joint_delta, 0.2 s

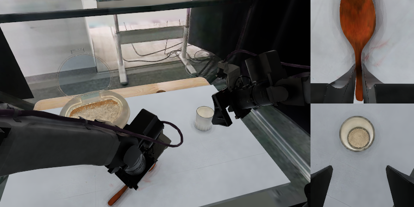R joints 10 74 40 -10 -12 -11, 321 -223 98, 64 34 -69, 45 -89 -1, 87. L joints -51 92 46 -23 -8 6, 208 98 19, 33 -18 -93, -79 -58 -17, 9. Camera -88 104 552, 74 -18 -65, -24 -97 0

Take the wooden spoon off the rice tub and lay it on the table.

R500499501501502502500 L500501500500500500491
